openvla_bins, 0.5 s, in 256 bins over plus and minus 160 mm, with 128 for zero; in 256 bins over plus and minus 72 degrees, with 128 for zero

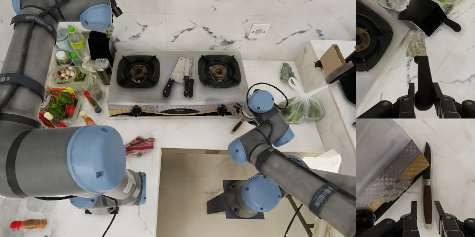R 312 -5 948, 13 17 98, 72 66 -21, 23. L -251 -420 748, -14 -12 98, -57 -80 -18, 25. Camera 941, 2 -46 -89

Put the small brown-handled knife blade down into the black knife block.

130 134 138 128 128 128 69 73 59 170 122 123 60 0
